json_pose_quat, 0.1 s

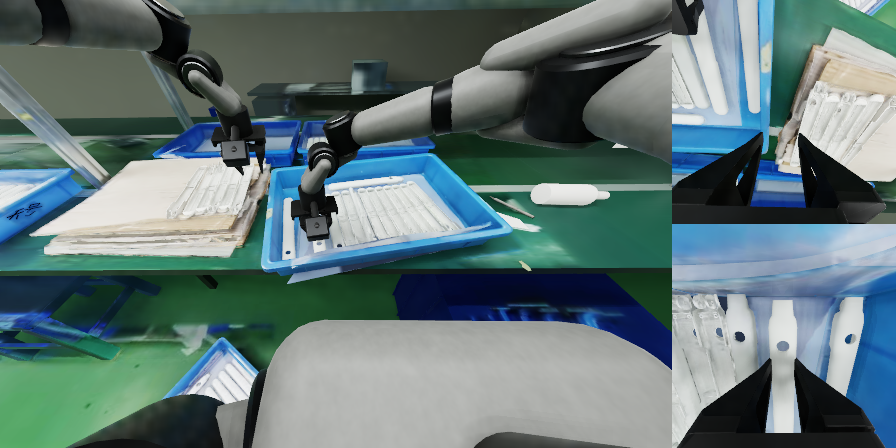R 378 114 38, -14 -4 -99, -18 98 -1, 25. L 485 277 163, 7 7 -100, -26 96 5, 42. Base. Camera 65 61 396, 70 2 -71, 1 -100 -1
{"right": {"position": [0.378, 0.114, 0.038], "rotation": [0.073, 0.092, -0.993, 0.012], "gripper": 0.025}, "left": {"position": [0.485, 0.277, 0.163], "rotation": [0.040, -0.132, 0.990, 0.029], "gripper": 0.042}, "base": [0.000, 0.000, 0.000]}

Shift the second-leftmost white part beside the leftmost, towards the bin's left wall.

{"right": {"position": [0.374, 0.132, 0.046], "rotation": [0.072, 0.094, -0.993, 0.011], "gripper": 0.012}, "left": {"gripper": 0.043}}
